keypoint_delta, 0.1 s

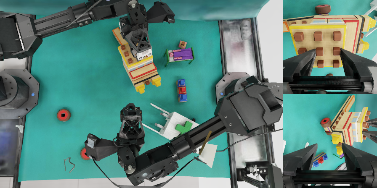R -4 605 49, -6 69 72, 1 -72 70, 48. L 13 620 258, 10 96 -28, 40 -29 -87, 45. Camera 826, 5 98 18, 100 -5 0

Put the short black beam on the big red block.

R500498500500497503500504497 L501502498491520563525490484
